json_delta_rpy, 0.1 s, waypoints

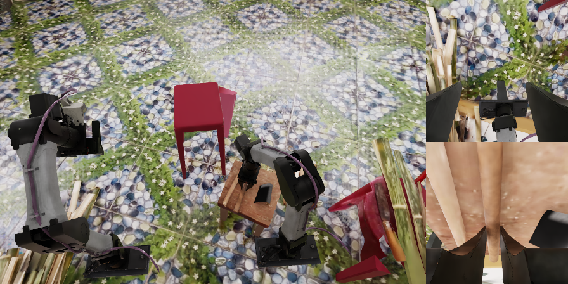R 254 -184 267, -1 0 -100, -43 -90 0, 17. L 279 354 570, 48 -2 -88, 1 -100 2, 87. Camera -153 -43 1234, 56 -2 -83, -5 -100 -2

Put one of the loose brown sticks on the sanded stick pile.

{"right": {"position": {"x": 0.8, "y": -2.3, "z": 4.4}, "rotation": {"roll": -0.4, "pitch": -0.1, "yaw": -0.2}, "grip": 0.00}}
